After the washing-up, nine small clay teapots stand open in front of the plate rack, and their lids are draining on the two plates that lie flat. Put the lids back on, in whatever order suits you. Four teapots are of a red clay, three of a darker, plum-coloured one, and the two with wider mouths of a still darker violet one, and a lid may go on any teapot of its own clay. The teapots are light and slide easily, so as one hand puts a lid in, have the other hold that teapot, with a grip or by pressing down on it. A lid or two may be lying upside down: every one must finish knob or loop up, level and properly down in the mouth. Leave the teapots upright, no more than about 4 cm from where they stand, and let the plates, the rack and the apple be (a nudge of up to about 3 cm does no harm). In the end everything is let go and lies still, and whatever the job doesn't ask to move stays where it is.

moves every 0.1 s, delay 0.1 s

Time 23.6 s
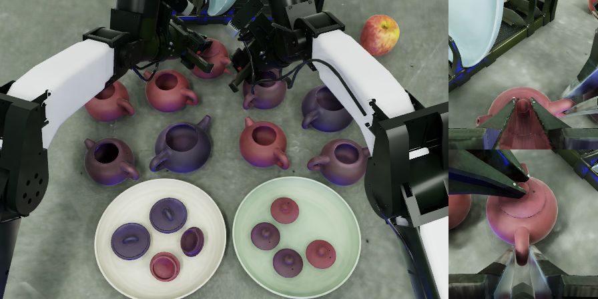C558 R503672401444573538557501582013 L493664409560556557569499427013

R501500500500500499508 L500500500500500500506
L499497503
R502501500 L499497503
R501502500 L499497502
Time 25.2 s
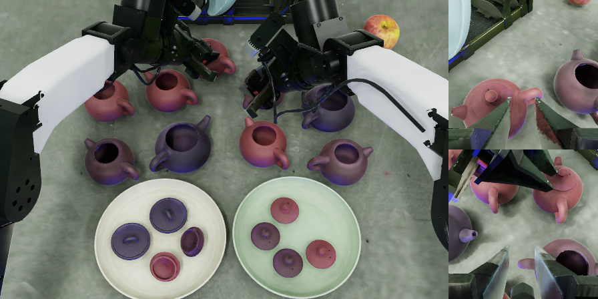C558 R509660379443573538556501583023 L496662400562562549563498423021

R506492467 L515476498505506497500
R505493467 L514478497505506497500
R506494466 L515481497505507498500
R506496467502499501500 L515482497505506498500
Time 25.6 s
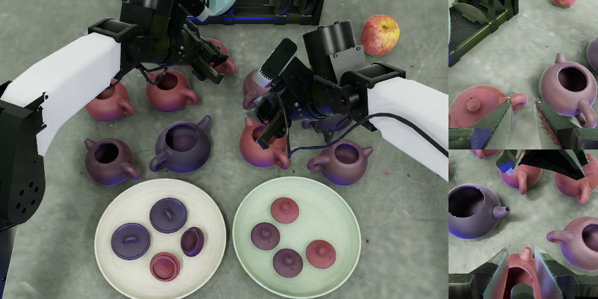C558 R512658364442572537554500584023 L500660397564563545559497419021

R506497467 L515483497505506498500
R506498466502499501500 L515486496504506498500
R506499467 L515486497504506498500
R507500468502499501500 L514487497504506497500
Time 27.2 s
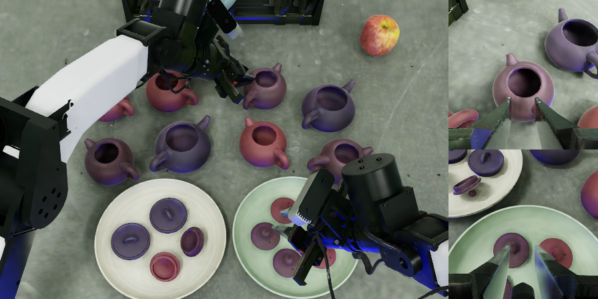C558 R521667321440572536550499587023 L512663388568566530543496410021

R501501495 L507487503505503496500
R501501495 L507488503505503497500
R500500495 L507488503504503497500
R500500496 L507488503504502496500
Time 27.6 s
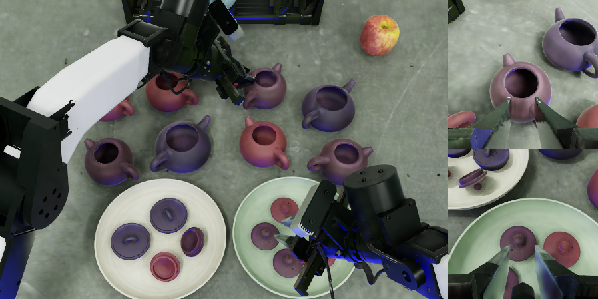C558 R521669318440572536550499587023 L512664388569567529542497409021

R500499498 L506487504504502496500
R500497500 L506486505504502496500
R500497501 L506485505505502496500
R500497501 L506485504505501496500
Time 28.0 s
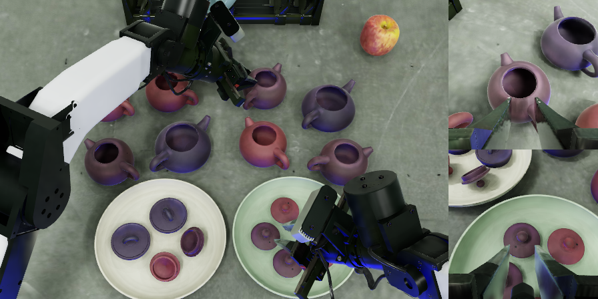C558 R521670317440571536550499587023 L513664387569566528541496409021

R500497501 L504488504504501497500
R500497501 L502490502
R500498501 L501491501
L500494501
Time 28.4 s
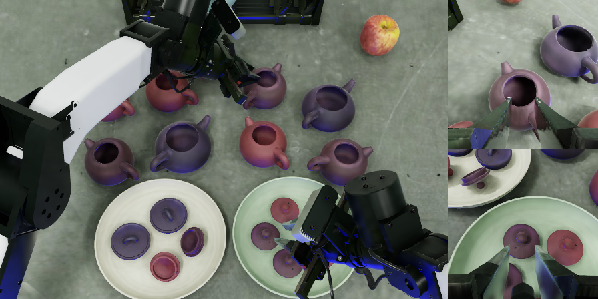C558 R521669318440571536550498587023 L514662388571564529540498408021

L500497501
hold
hold
hold
R497503502 L504509503500501500533
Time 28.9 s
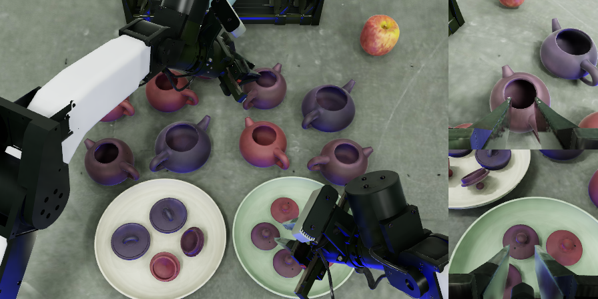C558 R521669318440571537550498587023 L514661388571563530540498408021

R495505503499499500500 L507516505500503500533
R494505503 L507522505499503500521
R494503503 L505524502498503501500
R493503503 L503518500
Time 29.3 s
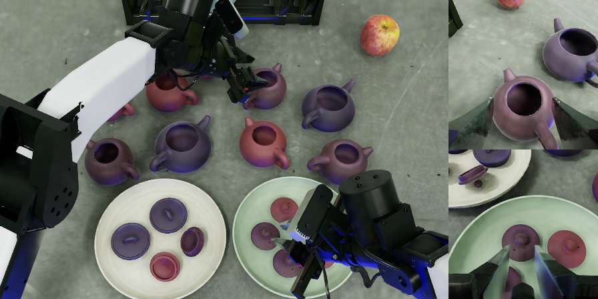C558 R520671318440572536550499587023 L516664390573562529537499407054

R492504504500500501500 L501514499
R493504505 L500513499
R495503504 L500513498
R495503503 L499515498
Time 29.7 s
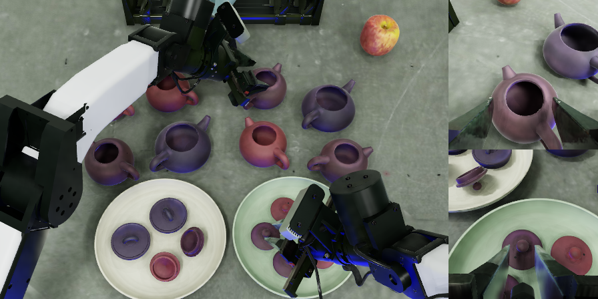C558 R518673319439571535550499587023 L517666391573562528536499407054

R495504503 L498515498
R495505503 L497514498
R497503503 L497512498
R498501502 L498508499
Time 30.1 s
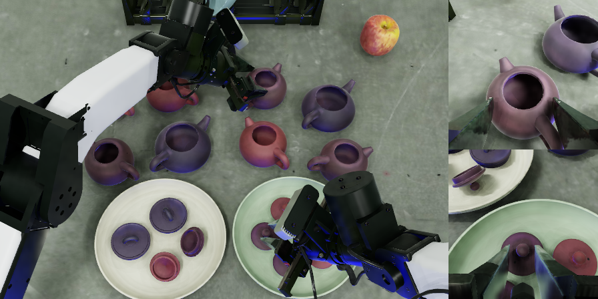C558 R517675320439571535550499587023 L516669390574562527536499407054

L498508499
L498508499
L498509499
L498508499
L498508499
L498508499
L498507499
L498506498
L499506498
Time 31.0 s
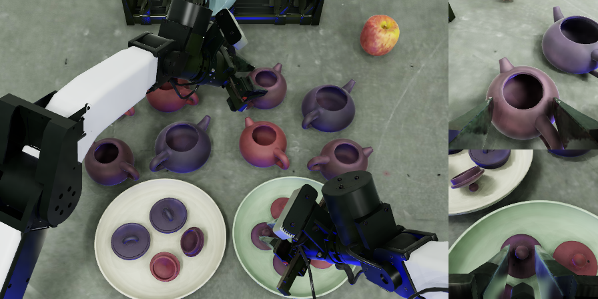C558 R516675320439571535550499587023 L516669390574561527535499406054

L498506499
L499505499
L499504499
L499504500
L499504500
L499504500
L499503499
L499503499
L499503500
L499503500
L499503500
L499503500
L499502500
L499502500
L499502500
L499502500
L499502500
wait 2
R500500500499500500478 L499502500
R500500500499500500478
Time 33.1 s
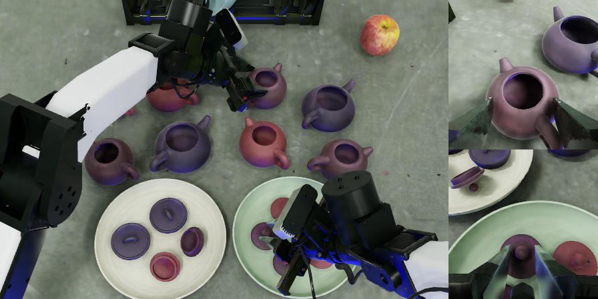C558 R516675321439571536550499587018 L516669390574561527535499406054

R500500499499500500489
R500501499499500500489 L499502500
R500500499500500500489
R500492500502500502490
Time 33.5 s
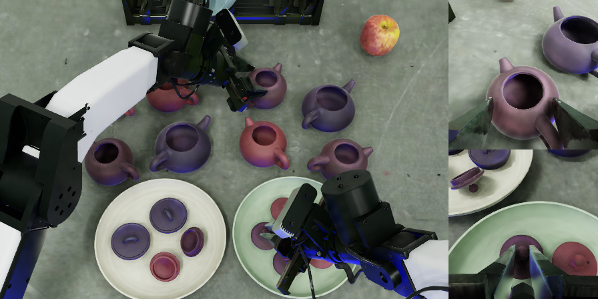C558 R516675321439571535550500587013 L516669390574561527535499406054

R500484500505500503490
R500473503506500504490
R501467505506500504490
R503461519502500501490
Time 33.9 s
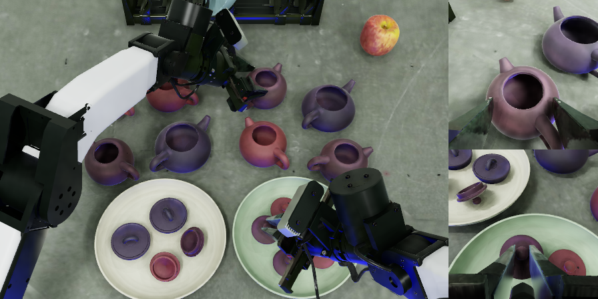C558 R516668321437566540550496586013 L516669390574561527535499406054

R505460532498499498490 L499502500
R507473536497499496490 L499502500
R507490532496498496490 L499502500
R507496531496498496490
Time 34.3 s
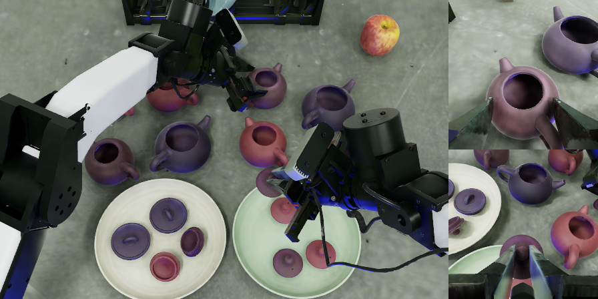C558 R518654334438567540551496586013 L516669390574561527535499406054

R504496521498498498490 L499502500
R504497522498498498490 L499502500
R504498528497499497490 L499502500
R506498536498499497490 L499502500
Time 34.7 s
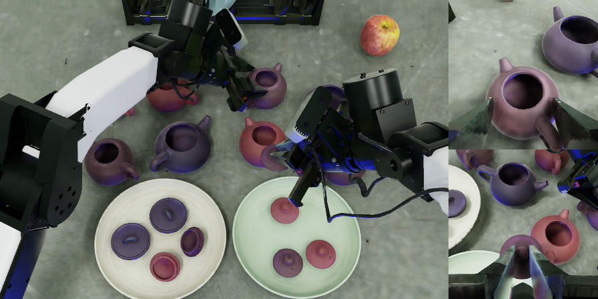C558 R520653345440571537550497586013 L516669390574561527535499406054

R504499523
R504502523498499498490
R504502529497499498490 L499502500
R506502536497499498490
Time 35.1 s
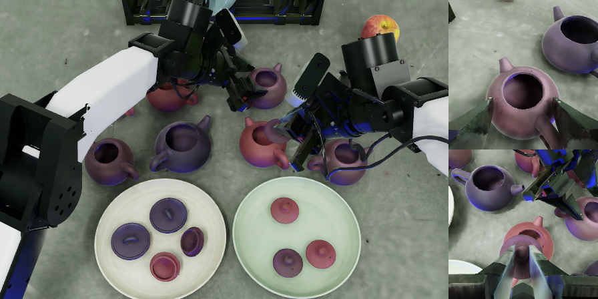C558 R521653357442574536551498586013 L516669390574561527535499406054

R505503523498499498490
R504505521498498498490
R504506528497498498490
R506508533497499498490 L499502500
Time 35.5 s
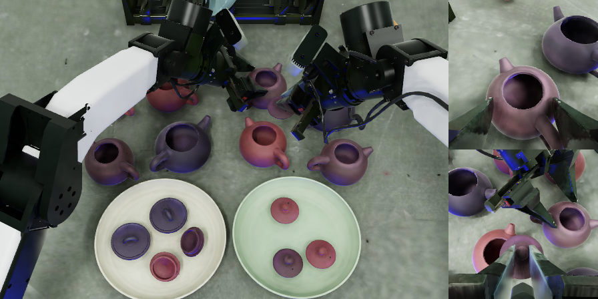C558 R523653368444576534550498586013 L516669390574561527535499406054

R505507522497499498490
R503508516497499498490 L499502500
R503509516 L499502500
R504510515
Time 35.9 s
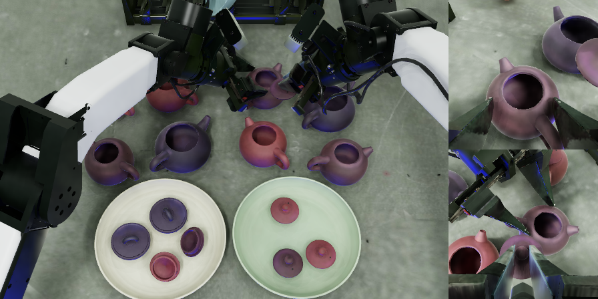C558 R525655378446578532550499586013 L516669390574561527535499406054

R504509512498499499490 L499502500
R502507510
R502506508
R502506506498499499490 L499502500
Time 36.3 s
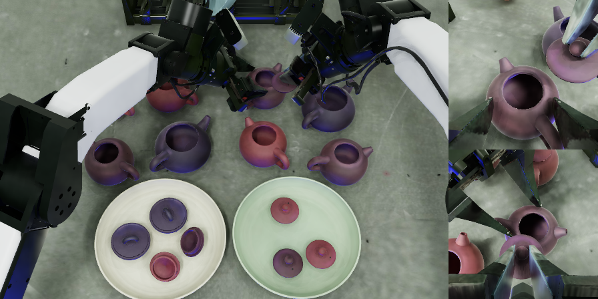C558 R526658383447579531550499587013 L516669390574561527535499406054

R502506506 L499502500
R502506506
R502507506
R502505504
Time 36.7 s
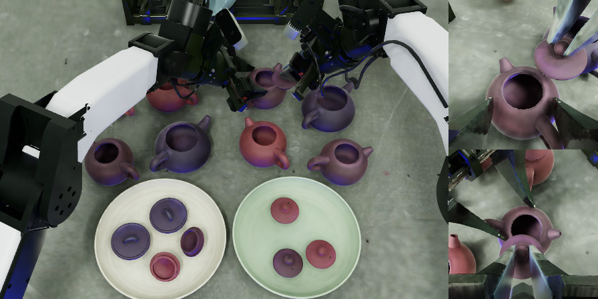C558 R526659386448580530550500587013 L516669390574561527535499406054

R501504501 L499502500
R501503499
R501503499
R501503499
R501503500
R500503499
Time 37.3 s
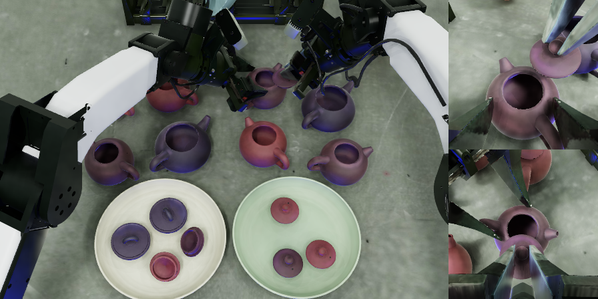C558 R526660387448580530550500587013 L516669390574561527535499406054

hold
L499502500
L499502500
hold
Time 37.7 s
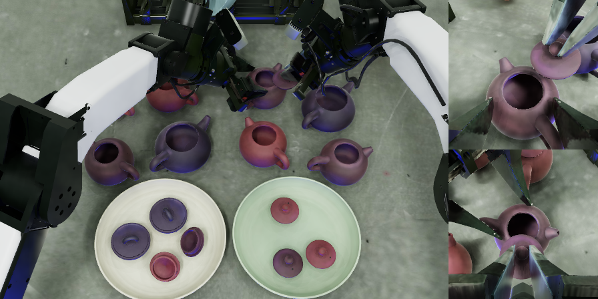C558 R526660386448580530550500587013 L516669390574561527535499406054

hold
L499502500
L499502500
R492503505499500499490 L499502500
R486505510
R483506510
R487505507 L499502500
R492502506 L499502500
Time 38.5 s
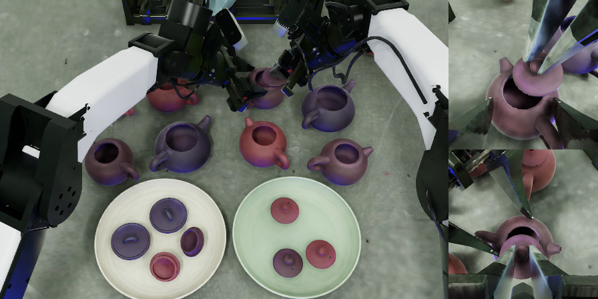C558 R522662389447580528548501588013 L516669390574561527535499406054

R496504504 L499502500
R497506503
R498508503 L499502500
R498506503
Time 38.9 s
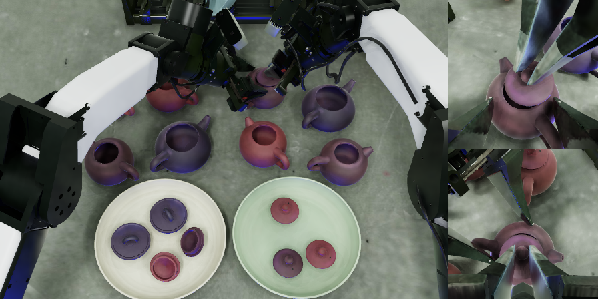C558 R520663391447580528548501588013 L516669390574561527535499406054

R499507501502501504490
R500509500505502510490
R502509500505502510490
R503505501502502505490
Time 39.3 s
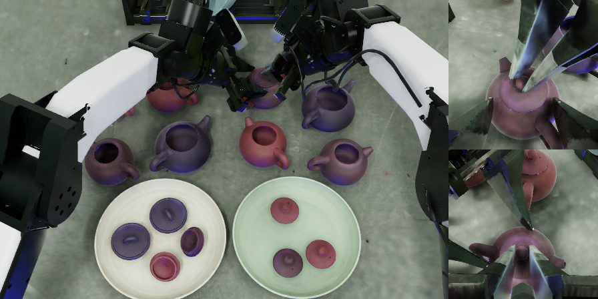C558 R519665391440573532548500588013 L516669390574561527535499406054

R502505501 L499502500
R502506500 L499502500
R502506500
R502506500
R502505500
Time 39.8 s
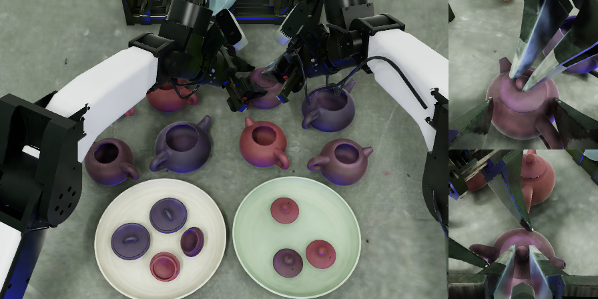C558 R519665391438571534548501588013 L516669390574561527535499406054

R502505500
R502505500
R501504499 L499502500
R501504499 L499502500
R501504499
R501503499 L499502500
R501503499 L499502500
R501503499 L499502500
R501503500 L499502500
R501503499 L499502500
R501503499 L499502500
R501503500 L499502500
R501503499 L499502500
R501503499
R501503499500500500514 L499502500
R501503500500500500509 L499502500
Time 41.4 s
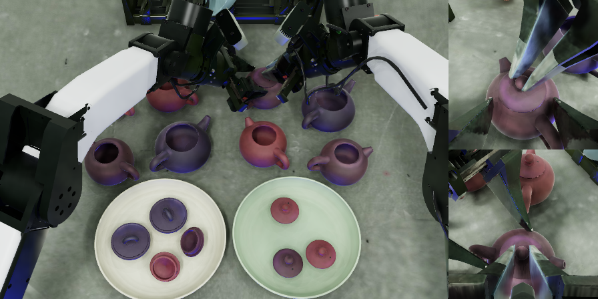C558 R519665391438571534549501587014 L516669390574561527535499406054

R501501500499500500505
L499502500
L499502500
L499502500
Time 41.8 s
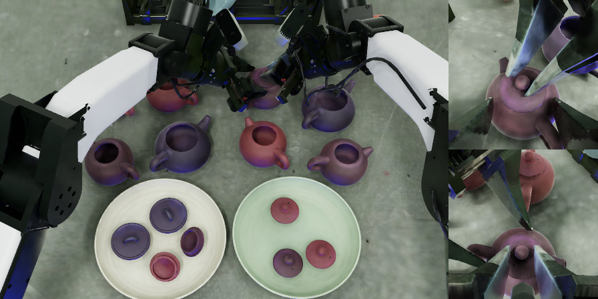C558 R519666391438571534549501587022 L516669390574561527535499406054

R506488497502500500500 L499486500502499499500
R511477494504500501500 L500471501504499498500
R508473494504500501500 L493463498504500498500
R499469497506498503500 L488453496505501495500
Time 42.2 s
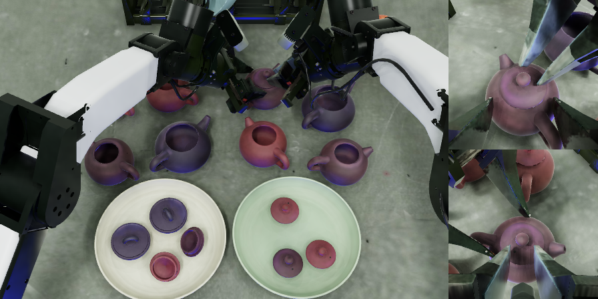C558 R523665389441573534551501586021 L515670389571565528537499407055

R486469488506498504500 L486452496506500493500
R478472477505498504500 L486455498507499492500
R473472473505499504500 L486462499507498493500
R473473474505500504500 L486465498506498493500
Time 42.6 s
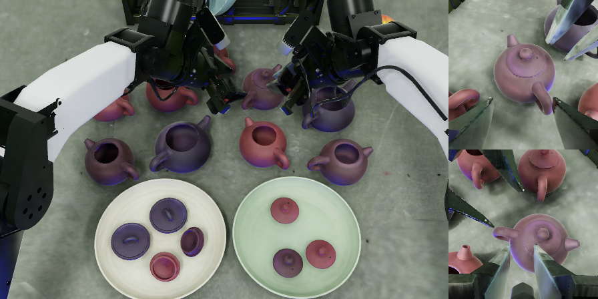C558 R520661381442574534551500586021 L505666385567568530542499409055

R475475474505500504500 L486463499507497492500
R475477474505500505500 L485462499507496492500
R475479474505500505500 L486462500507496492500
R474480474506500505500 L486463500507497493500
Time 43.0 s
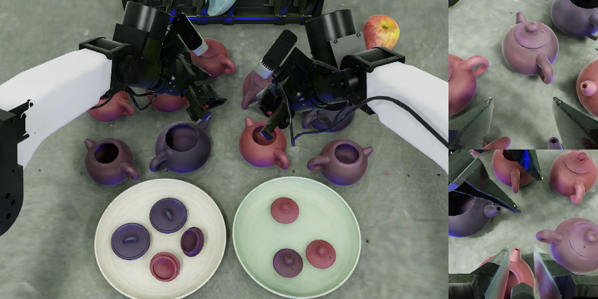C558 R512659368443574535552500585021 L496665382563569534548499412055

R474481473505500505500 L486464500507497493500
R473482474505501505500 L486465499506497493500
R474483474505501505500 L485465499507497493500
R474484473505500506500 L485465500507497493500
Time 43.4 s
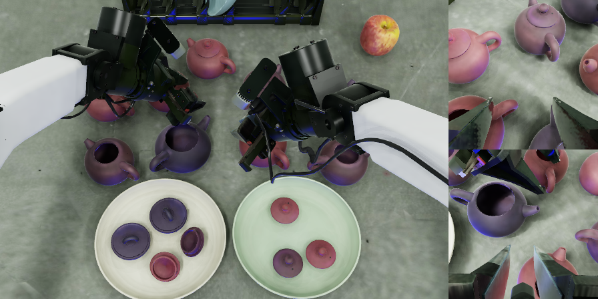C558 R505659356444575536554499584021 L487664379559571537555498416055

R474486473505500506500 L485465500507497493500
R473488474504501506500 L486465500507497493500
R473489474504501506500 L486466500507496493500
R474491475504501506500 L486467500507496493500
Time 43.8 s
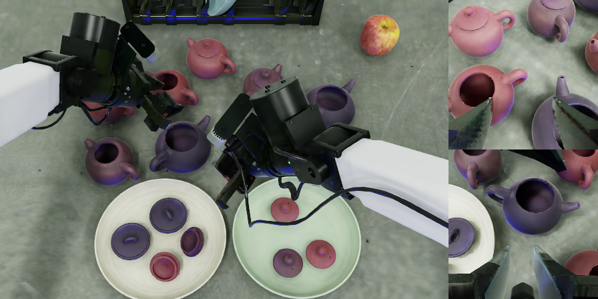C558 R498661343445575537555498584021 L477663376555573540561498420055

R474493475504501507500 L486467501507497493500
R475494478504501507500 L487467502508497493500
R480489487504500507500 L494468503508499493500
R483489492504500507500 L498469504508500493500
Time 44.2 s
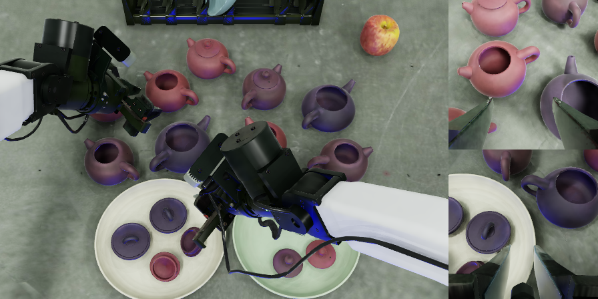C558 R491666332446575538556498583021 L469662373552574543566498425055

R484491493504500507500 L498469505508500493500
R483492491503499507500 L498469505508500494500
R484491494503499507500 L500469505508500494500
R485490496503499507500 L502470505508501493500
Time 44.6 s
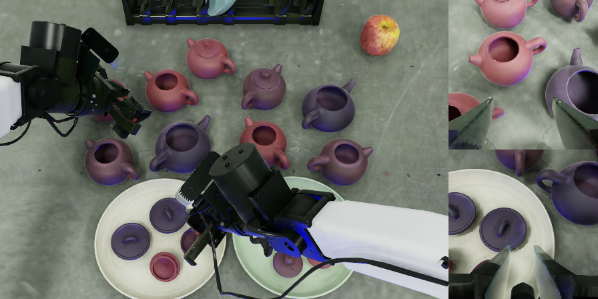C558 R489668328446574540557497582021 L465661372550574545569498427055

R486489497502499506500 L502471506508501493500
R487488497502499506500 L503470506508501493500
R487489497502499506500 L504469506508501493500
R487489497503499507500 L504470506508501493500
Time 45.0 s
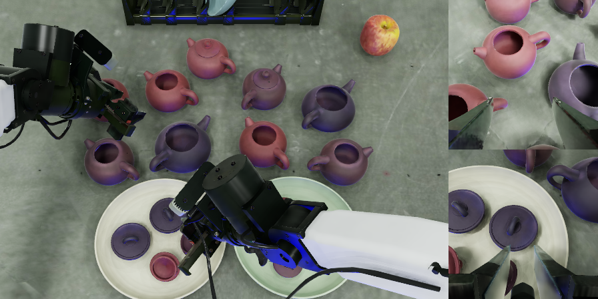C558 R487670325446575539557498582021 L463661371549575545570498429055

R487489498503499507500 L504471506508501493500
R488486500503499507500 L505471507508502494500
R489485502502498506500 L507470508509502493500
R489484502502498506500 L508470509509502493500
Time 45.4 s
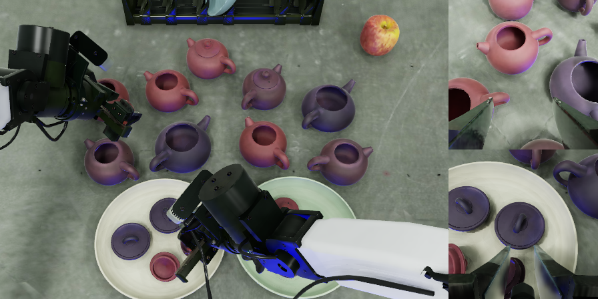C558 R486672324446574540558497582021 L461661370548575545571497430055

R489484502502498506500 L509469509510503493500
R490484502502498506500 L509469509509503493500
R490484502502498506500 L509470509509503493500
R492487502502499505500 L508476507507502494500
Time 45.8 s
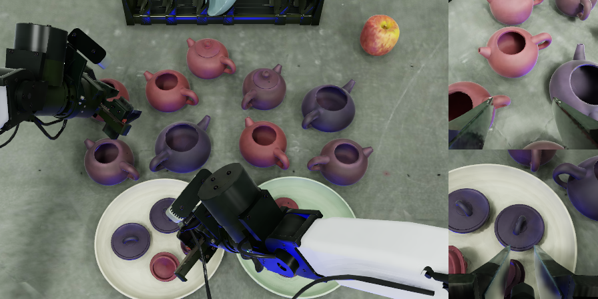C558 R486671324446573541558498582021 L462659371550573547570498429055

R494491501501499504500 L505486504504501497500
R497495500 L503493502
R498497500 L502496501
L501498500
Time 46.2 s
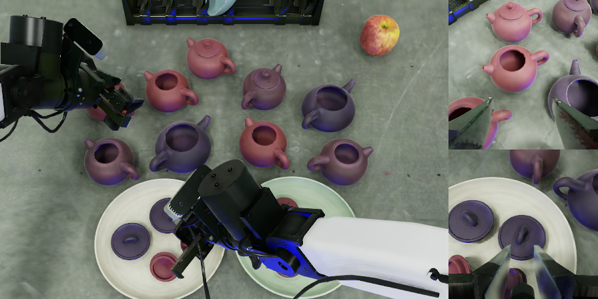C558 R484668325443571541557499582021 L463655372552569550570499428055

hold
hold
hold
hold
R495505504500500500506 L500500500500500500471
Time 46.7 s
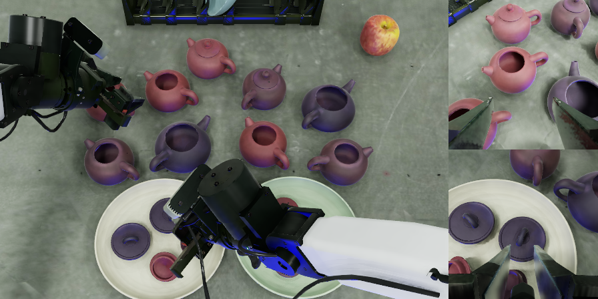C558 R484668325442571541557499582021 L463654372553569550570499428055

R491509507499500499506 L500500500500500500471
R491512507 L500500500500500500483
R493511505
R495509504
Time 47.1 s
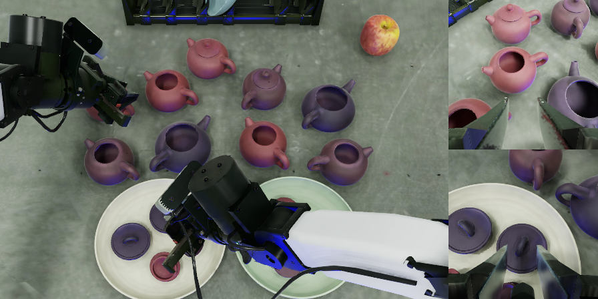C558 R481670327442571540557499582026 L463654372553569550570499428026

R495507504
R497505502
R498506501
R497508502
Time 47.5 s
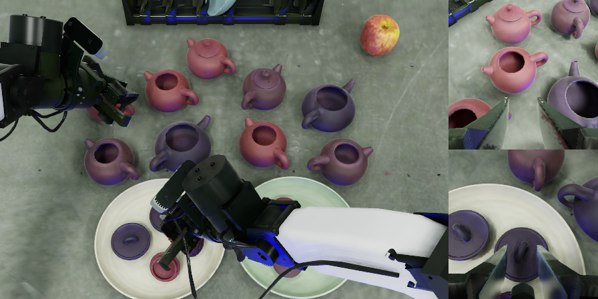C558 R479672328442571540557499582026 L463654372553569550570499428026

R497509502
R498506501
R499503500
R499502500
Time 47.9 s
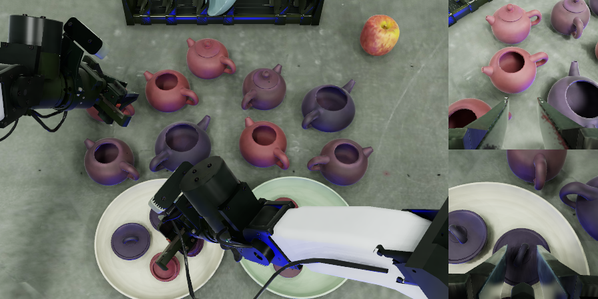C558 R478674329443571540557499582026 L463654372553569550570499428026

R500503500
R500503499
R500502499
hold
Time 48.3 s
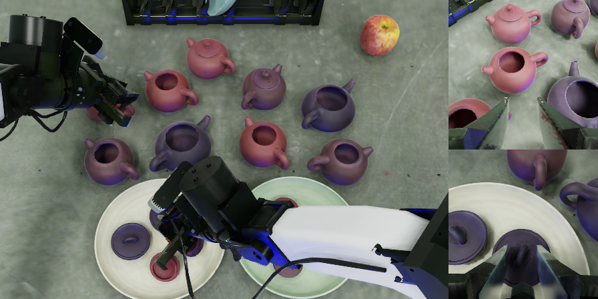C558 R478675329443571540557499582026 L463654372553569550570499428026

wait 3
R501501500499500500474
R501501500499500500474
R501501500499500500488
R502501501499501499494
